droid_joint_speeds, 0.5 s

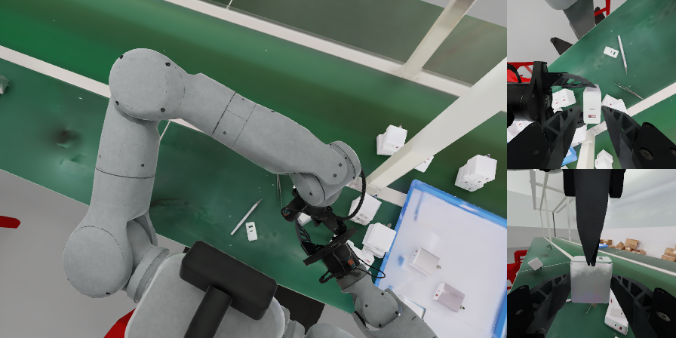R joints -71 1 13 -131 44 -39 1, 264 -86 173, 49 87 -6, 87 -49 0, 55. L joints -27 -78 15 -107 -14 -30 -68, 269 -79 216, -5 -7 -100, 49 87 -9, 32. Camera 79 -28 1014, 26 14 -95, 46 -89 0

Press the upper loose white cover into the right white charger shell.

[0.00, 0.00, 0.00, -0.01, 0.00, 0.00, 0.00, 0.81, 0.00, 0.00, 0.00, 0.00, 0.00, 0.01, 0.00, 0.60]
